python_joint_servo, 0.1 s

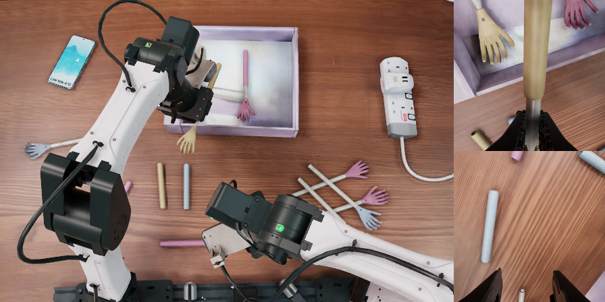R joints 64 80 60 -57 5 -55, 141 -7 127, 18 16 -97, 87 44 23, 33. L joints -19 113 97 -68 12 2, 367 91 128, 2 -24 -97, -37 -90 22, 8. Camera 40 30 906, 30 0 -95, -2 -100 -1
right.servo_j([1.113, 1.392, 1.046, -0.992, 0.095, -0.954])
right.gripper.move(0.033)
left.servo_j([-0.338, 1.981, 1.693, -1.193, 0.212, 0.043])
left.gripper.move(0.008)

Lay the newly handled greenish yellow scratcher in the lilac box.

right.servo_j([1.118, 1.559, 1.158, -1.171, 0.011, -0.706])
left.servo_j([-0.344, 2.178, 1.955, -1.141, 0.152, -0.185])
left.gripper.move(0.000)
